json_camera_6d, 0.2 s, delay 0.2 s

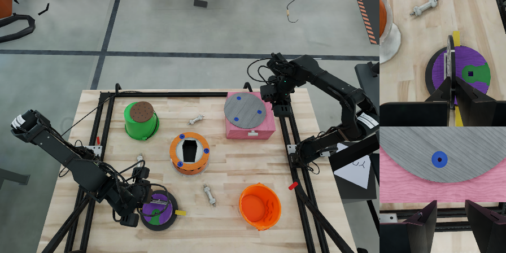R 361 -93 887, -1 44 90, 3 -90 44, 31. L -145 260 733, 53 43 73, -13 89 -43, 4. Camera 919, -2 -44 -90
{"right": {"position": [0.361, -0.093, 0.887], "rotation": [-1.000, -0.027, 0.003, 0.026, -0.899, 0.437], "gripper": 0.031}, "left": {"position": [-0.145, 0.260, 0.733], "rotation": [0.836, -0.130, -0.533, -0.135, 0.893, -0.430], "gripper": 0.004}}

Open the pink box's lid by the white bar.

{"right": {"position": [0.356, -0.088, 0.880], "rotation": [-0.988, -0.128, 0.085, 0.152, -0.898, 0.413], "gripper": 0.060}, "left": {"position": [-0.148, 0.262, 0.740], "rotation": [0.844, -0.122, -0.522, -0.136, 0.893, -0.428], "gripper": 0.025}}
